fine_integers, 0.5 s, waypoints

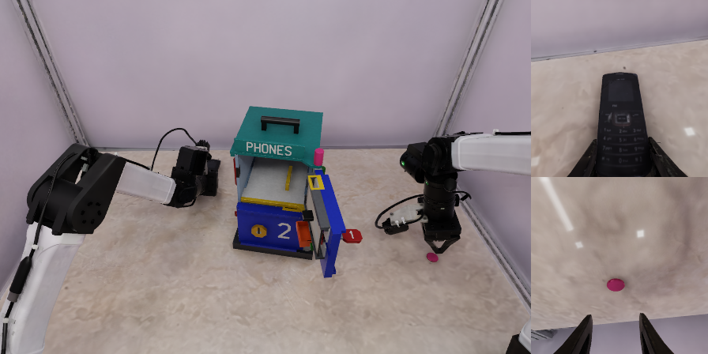R 308 -377 63, -5 -25 -97, 98 -18 0, 45. L 578 171 24, 84 -10 -54, -13 -99 -1, 47. Camera -174 19 664, 76 -2 -65, -2 -100 0
30784,-37683,6262,22763,18916,-2966,4518,57838,17122,2373,27036,-1856,14864,4689

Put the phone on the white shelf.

30804,-37684,6279,22747,18936,-2962,4536,37591,17540,12784,27548,-2649,13400,312
